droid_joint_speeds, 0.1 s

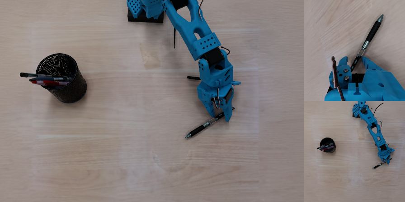R joints -33 57 -42 47 31, 295 194 21, 42 26 -87, -38 -82 -43, 28. Camera 466 47 538, -36 -3 -93, -6 100 0

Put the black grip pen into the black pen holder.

[0.00, 0.17, -0.30, 0.15, 0.00, 0.74]
